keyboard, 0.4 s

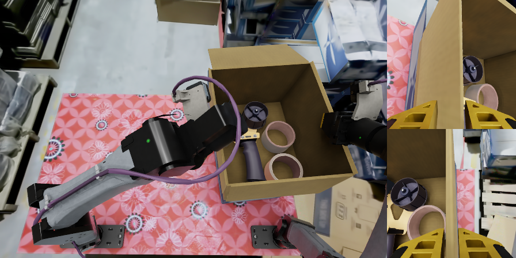R 333 477 258, -13 69 71, 99 11 8, 7. L 66 484 256, 35 63 70, 83 -55 8, 19. Camera 850, 2 90 43, 100 -2 0

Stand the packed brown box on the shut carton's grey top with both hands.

R> a1 r1 s2 i1 x7 L> x8
